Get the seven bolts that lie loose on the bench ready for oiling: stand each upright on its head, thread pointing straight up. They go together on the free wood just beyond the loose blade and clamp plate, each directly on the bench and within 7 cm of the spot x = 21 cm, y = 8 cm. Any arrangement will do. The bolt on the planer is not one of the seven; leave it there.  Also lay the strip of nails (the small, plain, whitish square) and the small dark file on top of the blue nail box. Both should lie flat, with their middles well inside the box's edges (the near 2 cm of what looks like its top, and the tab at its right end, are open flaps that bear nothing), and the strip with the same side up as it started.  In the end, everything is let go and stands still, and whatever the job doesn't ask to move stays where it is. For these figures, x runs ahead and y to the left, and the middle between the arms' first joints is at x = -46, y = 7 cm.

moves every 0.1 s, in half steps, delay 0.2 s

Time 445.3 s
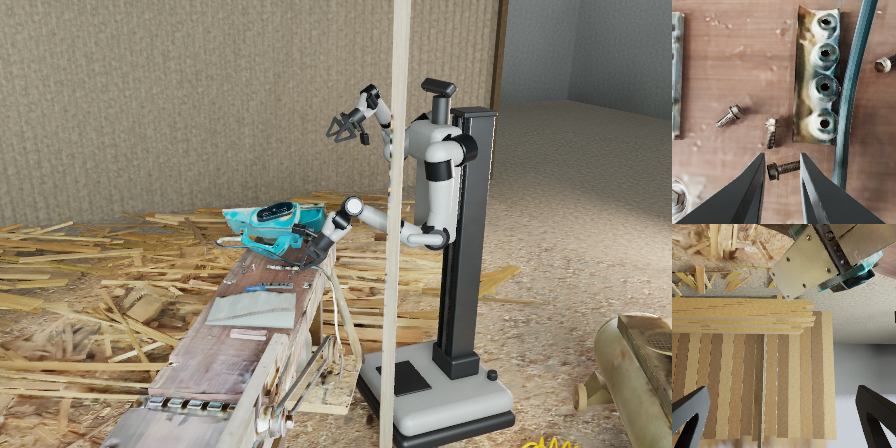C520 R496613786425561474534502406089e566632851 L473699693438579502509504599022e581672699

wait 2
L497498501e499500504
L491494497500500504500e497502508
L482488491499502508500e495502513
L471484485498504512500e491502520
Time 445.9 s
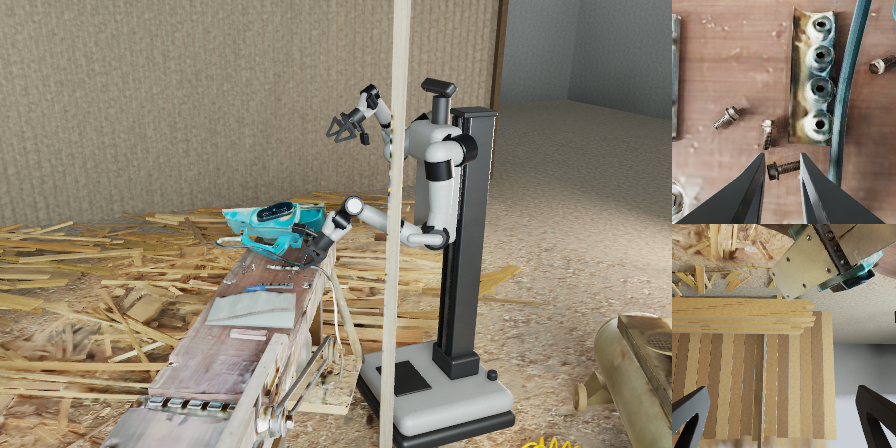C520 R496613786425561474534502406089e566632851 L473699694438578503510504599022e581672700

L468484477498504512500e489502524
L469482474496504511500e485502529
L473486475495508509500e486502533
L477490477493512506500e485500535
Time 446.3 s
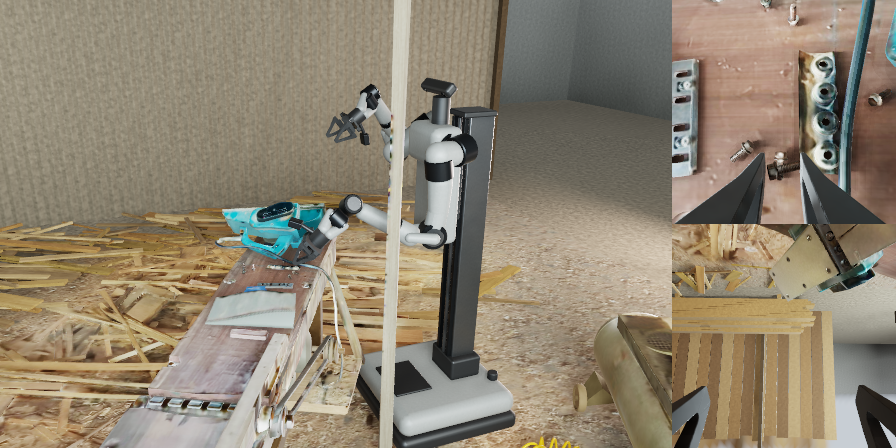C520 R496613786425561474534502406089e566632851 L466693691431572505514507599022e579673704

L483496477491514501500e484500537
L492504480491516497500e484498537
L501512485491518490500e484498537
L512522485491518484500e482496536
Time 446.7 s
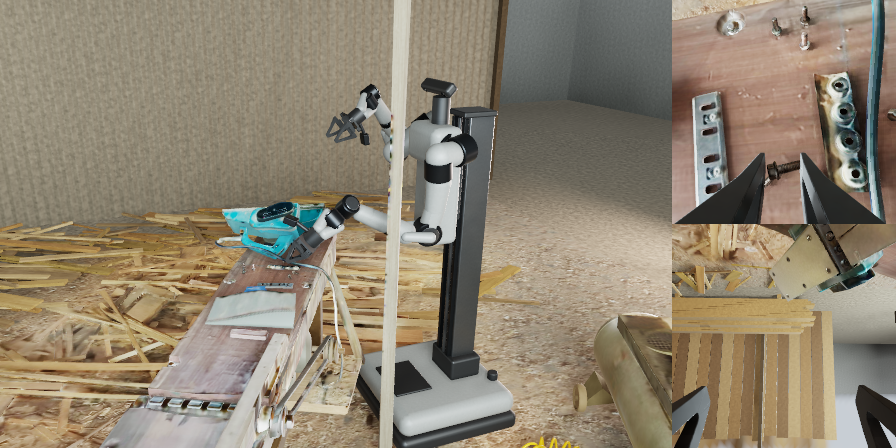C520 R496613786425561474534502406089e566632851 L462691687431571509527514595022e575672711

L519526490492518480500e483494534
L524530492493516478500e485494531
L530534494494514476500e488494527
L532536495496512475500e488494526
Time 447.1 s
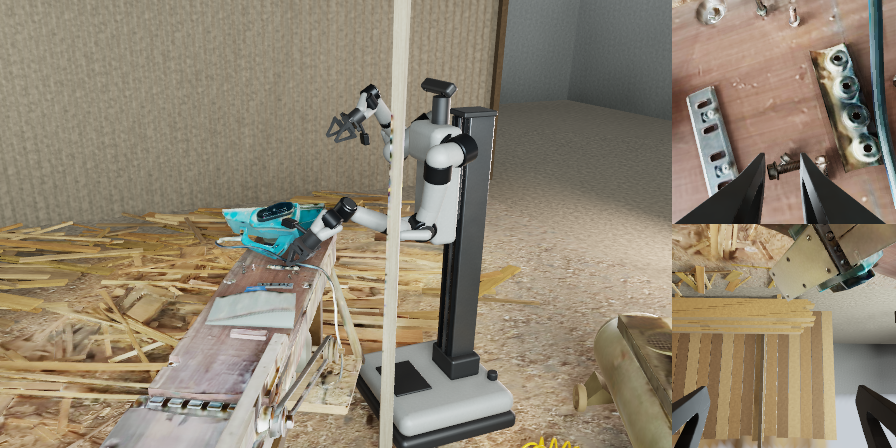C520 R496613786425561474534502406089e566632851 L465694685440579513539515591022e572672717

L532532495498510476500e489494519
L525524496498508482500e493496514
L516518497498504489500e497498509
L511514498500502494500e498500506
